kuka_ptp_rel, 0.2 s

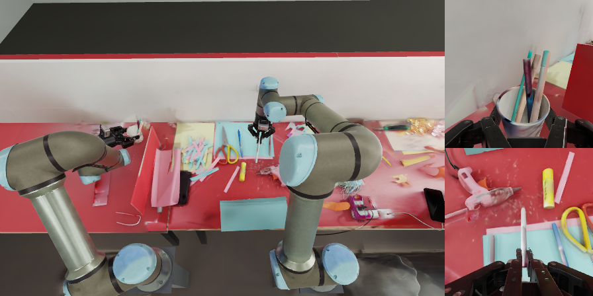R joints 94 -63 93 -108 -88 13, 560 -133 81, -22 4 -97, 14 99 1, 9. L joints 115 -42 106 -191 -150 -129, 622 500 58, 62 -67 -40, -73 -68 0, 67. Camera -86 38 1041, 53 1 -85, 0 -100 -1

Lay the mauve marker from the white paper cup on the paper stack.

R: PTP_REL {A1 -0.12, A2 1.26, A3 -0.27, A4 -0.98, A5 -0.03, A6 -0.12}
R: GRIP(0.0)
L: GRIP(27.1)
